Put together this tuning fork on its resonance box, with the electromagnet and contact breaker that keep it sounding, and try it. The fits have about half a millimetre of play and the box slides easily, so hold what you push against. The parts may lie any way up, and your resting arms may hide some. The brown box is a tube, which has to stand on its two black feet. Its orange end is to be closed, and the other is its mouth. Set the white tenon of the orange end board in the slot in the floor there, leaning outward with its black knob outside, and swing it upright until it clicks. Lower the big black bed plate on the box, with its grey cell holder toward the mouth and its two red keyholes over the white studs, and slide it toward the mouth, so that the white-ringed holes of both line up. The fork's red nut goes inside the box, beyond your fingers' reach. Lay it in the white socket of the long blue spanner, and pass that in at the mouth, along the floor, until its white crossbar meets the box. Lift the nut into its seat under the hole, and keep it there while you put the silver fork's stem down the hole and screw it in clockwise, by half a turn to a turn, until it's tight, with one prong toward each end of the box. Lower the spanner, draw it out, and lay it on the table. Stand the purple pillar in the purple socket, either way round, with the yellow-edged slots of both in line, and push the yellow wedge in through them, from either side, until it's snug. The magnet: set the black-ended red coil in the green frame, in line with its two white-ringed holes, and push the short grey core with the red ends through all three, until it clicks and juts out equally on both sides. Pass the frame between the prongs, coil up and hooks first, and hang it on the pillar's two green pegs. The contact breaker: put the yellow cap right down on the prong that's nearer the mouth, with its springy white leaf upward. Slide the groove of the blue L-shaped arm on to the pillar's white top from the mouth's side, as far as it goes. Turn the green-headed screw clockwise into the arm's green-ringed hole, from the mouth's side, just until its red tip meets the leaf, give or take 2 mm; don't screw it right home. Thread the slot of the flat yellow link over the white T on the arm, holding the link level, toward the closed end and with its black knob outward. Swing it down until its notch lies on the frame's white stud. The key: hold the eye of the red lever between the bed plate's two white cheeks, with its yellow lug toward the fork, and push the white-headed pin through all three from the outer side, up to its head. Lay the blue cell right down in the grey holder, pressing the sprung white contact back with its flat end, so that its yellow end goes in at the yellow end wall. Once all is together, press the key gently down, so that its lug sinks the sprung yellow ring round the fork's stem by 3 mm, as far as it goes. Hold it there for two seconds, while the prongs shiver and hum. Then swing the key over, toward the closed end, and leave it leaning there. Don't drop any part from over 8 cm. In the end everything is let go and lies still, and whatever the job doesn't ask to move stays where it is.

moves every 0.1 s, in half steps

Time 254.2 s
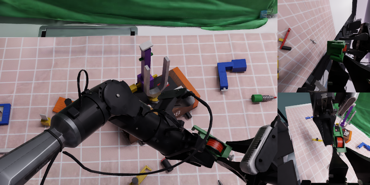C560 R540665309435560546554493584032 L531665306578559478549421462020

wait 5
L495502490
L491504481
L484504473
L484504469
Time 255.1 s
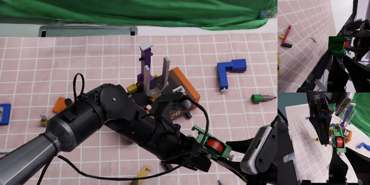C560 R540665309435560546554493584032 L529665303577560478550422463020

R506504502496506500490 L492504478504500496500
R510506505492512501490 L499504488506500494500
R517510509486520503490 L506504504509500491500
R521512513484526501490 L511504511509498491500
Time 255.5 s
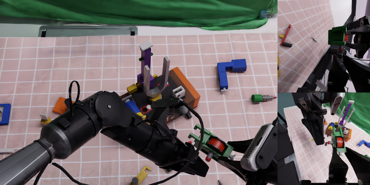C560 R541666310437562547559498581032 L528666302579559480548422460020

R525512516482530501490 L516504521511496489500
R529514518480534501490 L516506527511496487500
R530512520480536501490 L518512533511494485500
R530512522478536502490 L521516537509494485500
